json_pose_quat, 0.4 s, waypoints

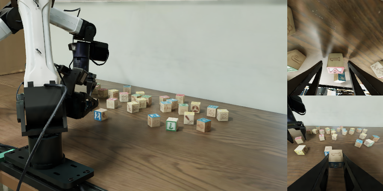R 276 -86 74, 98 0 -22, 0 -100 2, 30. L 423 125 21, -22 -12 -97, 51 -86 -1, 60. Camera -368 -766 341, 77 59 -25, 61 -79 1
{"right": {"position": [0.276, -0.086, 0.074], "rotation": [0.008, 0.781, 0.009, 0.624], "gripper": 0.030}, "left": {"position": [0.423, 0.125, 0.021], "rotation": [0.028, 0.957, 0.262, -0.124], "gripper": 0.060}}

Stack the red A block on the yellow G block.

{"right": {"position": [0.288, -0.075, 0.074], "rotation": [0.001, 0.781, 0.018, 0.624], "gripper": 0.019}, "left": {"position": [0.425, 0.126, 0.021]}}
